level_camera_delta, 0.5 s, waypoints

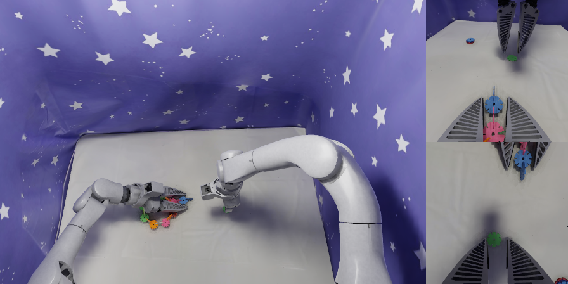R 55 1242 398, 0 100 1, -16 -1 99, 35. L -113 1264 419, 76 64 12, 16 -1 -99, 43. Camera 1281, 0 88 47, 100 0 0

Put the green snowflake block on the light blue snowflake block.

R501508494499500499499 L497498503501500500500
